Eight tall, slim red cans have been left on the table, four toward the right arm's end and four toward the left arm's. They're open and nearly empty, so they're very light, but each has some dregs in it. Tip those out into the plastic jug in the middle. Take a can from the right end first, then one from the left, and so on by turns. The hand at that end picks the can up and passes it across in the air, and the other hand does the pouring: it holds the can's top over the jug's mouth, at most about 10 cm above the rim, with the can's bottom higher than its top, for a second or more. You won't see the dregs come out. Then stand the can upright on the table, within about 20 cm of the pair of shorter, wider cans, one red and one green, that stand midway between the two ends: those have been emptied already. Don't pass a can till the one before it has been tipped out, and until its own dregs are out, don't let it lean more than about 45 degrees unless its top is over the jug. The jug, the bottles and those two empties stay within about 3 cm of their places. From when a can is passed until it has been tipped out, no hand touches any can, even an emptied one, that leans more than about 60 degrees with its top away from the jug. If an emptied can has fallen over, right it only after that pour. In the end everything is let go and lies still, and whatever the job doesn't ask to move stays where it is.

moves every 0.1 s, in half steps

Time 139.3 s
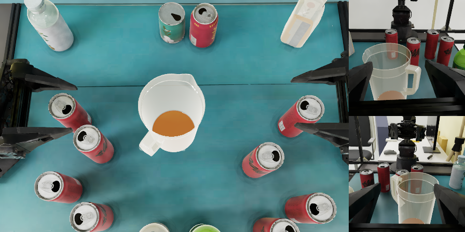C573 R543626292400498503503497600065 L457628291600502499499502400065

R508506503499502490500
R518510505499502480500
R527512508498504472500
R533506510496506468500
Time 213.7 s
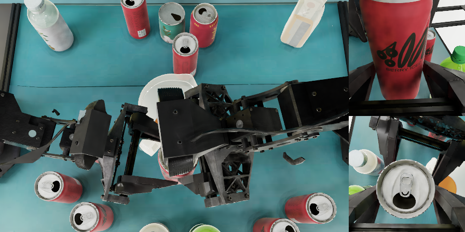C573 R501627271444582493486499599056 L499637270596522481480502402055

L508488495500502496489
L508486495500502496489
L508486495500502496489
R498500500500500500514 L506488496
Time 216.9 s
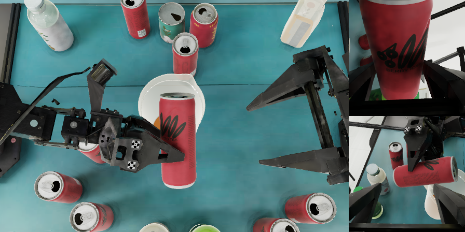C573 R524607275415551488486500599064 L500637276597519488511413451055

L509476515480492501490
L509478515478492502490
L509476517478492500490
L507478513484494499490
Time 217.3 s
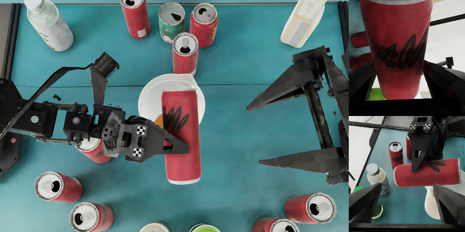C573 R524607275415551488486500599064 L501635277597520489515408464055

L503484510450486502490
L501486508413478508490
L501490508395474510490
L501490508393476510490
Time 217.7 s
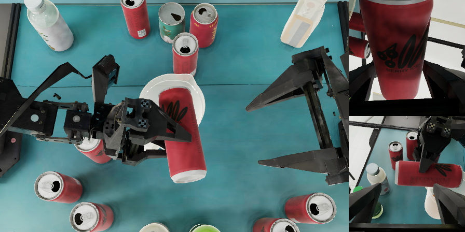C573 R524608275415551488486500599064 L502634278598520491521405522055

L501490508435484505490
L501490508478494500490
L502490506
L502490506
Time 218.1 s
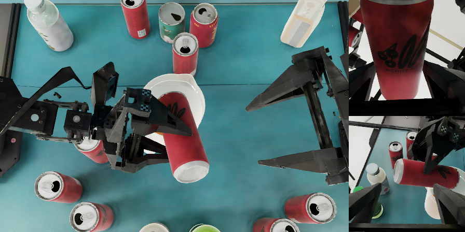C573 R524608275415551488486500599064 L502634278598520491522411540055

L501490508
L501490508
L502490506
L500496502
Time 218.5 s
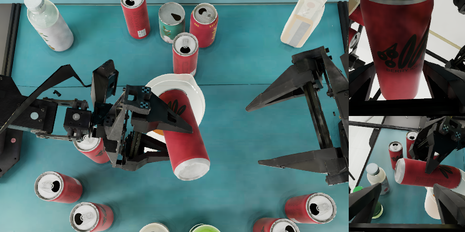C573 R524608275415551488486500599064 L502633279598519492521411540055

hold
hold
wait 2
L500500500538508495490
L500502500577516492490
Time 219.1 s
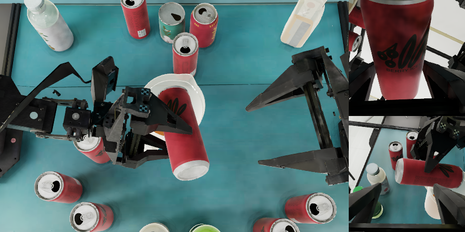C573 R524608275415551488486500599064 L502632279598519492520405525055

L500502500605522490490
L500504498615524488490
L498500496619526489490
L498500494619528489490
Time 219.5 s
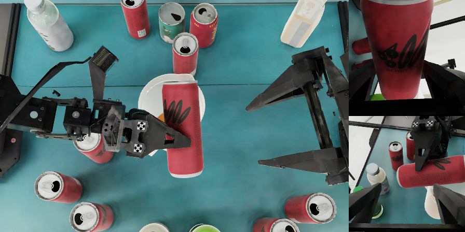C573 R524608275415551488486500599064 L502632280598519491514409460055

L492494522585514494490
L486486551550500498490
L485484567530490498490
L482492577526486500490
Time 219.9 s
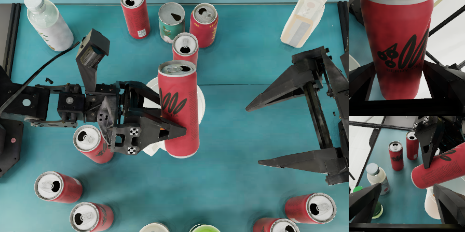C573 R524608275415551488486500599064 L500629288598518497509435424055

L480502577526486502490
L478508577526486504490
L478514581526486506490
L478516581525484508490
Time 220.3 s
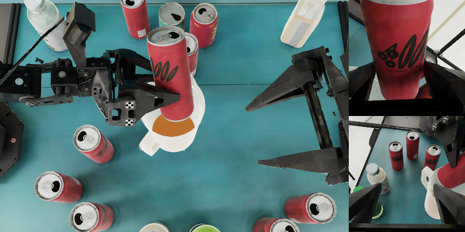C573 R524608275415551488486500599064 L497627302598517509517449416055

L478520579525484508490
L478526579525486510490
L478528579525486510490
L478530579525486510490
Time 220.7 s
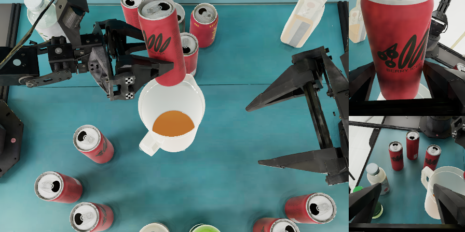C573 R524608275415551488486500599064 L494628316596518521526465410055

L478536577523486512490
L481544575523486514490
L480552577523486516490
L486544551513490511490
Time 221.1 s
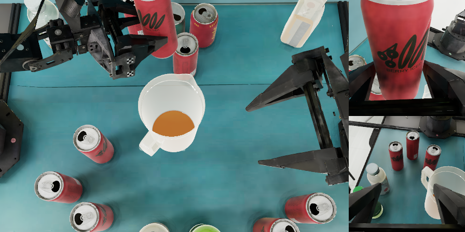C573 R524608275415551488486500599064 L491631329593519532536481409055

L486550549511490513490
L486556553515490513490
L481566567517488515490
L484554551511490513490
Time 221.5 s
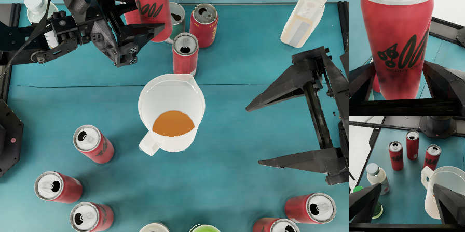C573 R524608275415551488486500599064 L489636340589520540542493410055

L487566539507492513490
L490580533507494511490
L487594537507494511490
L486574529505494508490
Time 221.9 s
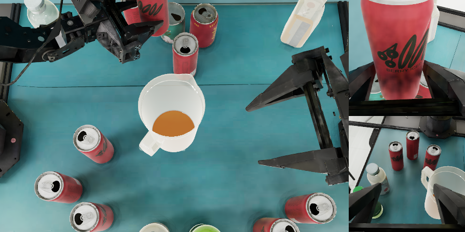C573 R524608275415551488486500599064 L488646347587521545546501411055

L489578513501496508490
L494590502
L494604500
L492582499
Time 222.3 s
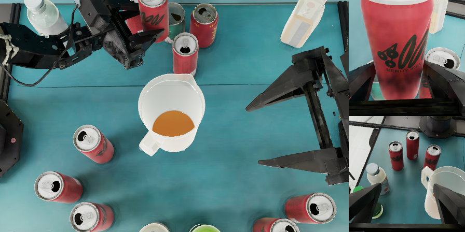C573 R524608275415551488486500599064 L488658348586522547547504412055

L490582497
L490590495
L488598493
L488580493
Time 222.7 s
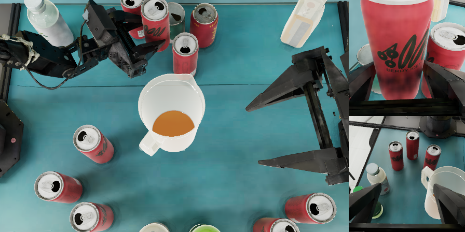C573 R524608275415551488486500599064 L488669349586522547547504412055

L488570493
L488564493
L488560493
L488552493
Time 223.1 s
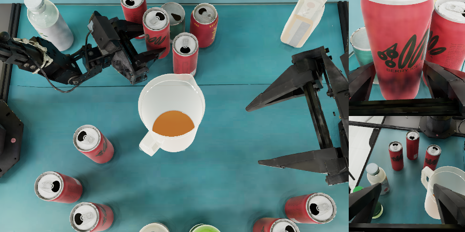C573 R524608275415551488486500599064 L488678349586522547547504412055

L488544493
L488536493
L488532493
L490530495
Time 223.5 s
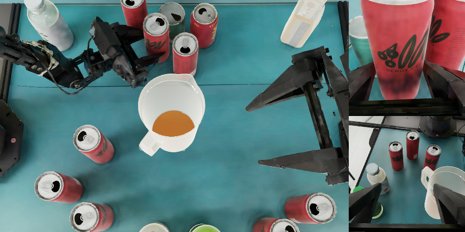C573 R524608275415551488486500599064 L487683349585523547547504412055

L490530495
L492526495
L492520495
L492516495
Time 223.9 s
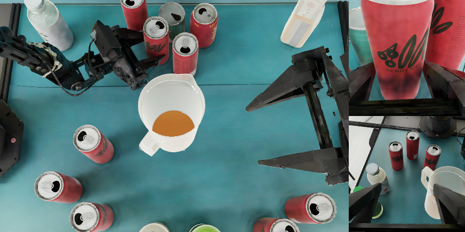C573 R524608275415551488486500599064 L487686349585523547547504412055

L494512496
L494510498
L492510495
L492510495
L492510495
L492510495
L492508495
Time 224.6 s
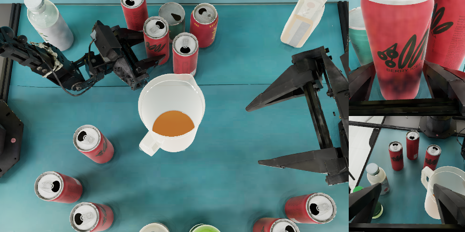C573 R524608275415551488486500599064 L487686349585523547547504412055

L492508495500500502514
L494510496500500502510
L496508498500500502508
hold
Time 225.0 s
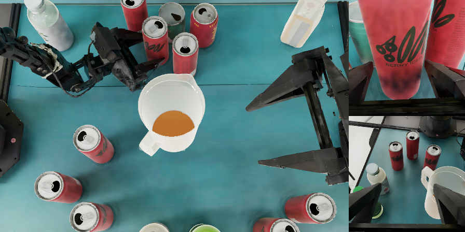C573 R524608275415551488486500599064 L486688348585524547547503412064

L500496500
L500496500
L502496500
L502496500
L502496500
L502496500
L502496500
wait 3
L481480489496500506500
L460462477493500512500
L465466479495500508500
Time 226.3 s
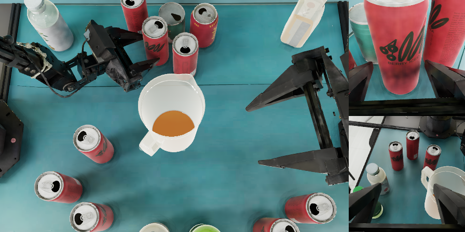C573 R524608275415551488486500599064 L483684346584528546547504412064

L464468471495502510500
L457464463493504514500
L449456454491504515500
L465472463493504512500
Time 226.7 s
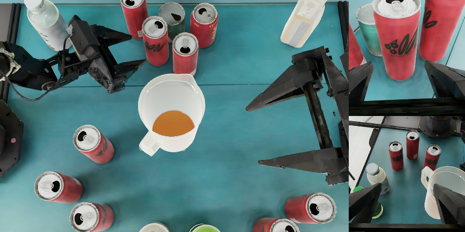C573 R524608275415551488486500599064 L475676341583534545546503411064

L471474456493508510500
L468472448493510514500
L464462437493512514500
L476476450493510512500
